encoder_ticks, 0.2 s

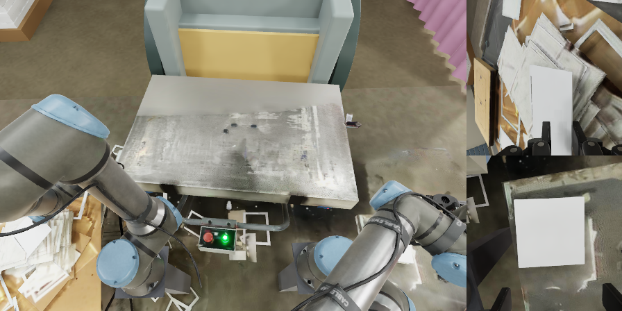R joints -137 -47 -140 -84 89 -37, 33 -540 170, 0 -3 -100, -17 -99 3, 88. L joints -35 -102 -139 -26 141 6, 166 662 85, -59 49 -64, 49 -41 -77, 23. Camera -105 -29 972, 50 1 -87, -2 -100 -2
488,1518,455,1095,3055,1623,88,1647,889,469,1755,3649,2114,23

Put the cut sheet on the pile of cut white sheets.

488,1518,455,1095,3055,1623,87,1642,867,465,1778,3648,2106,23
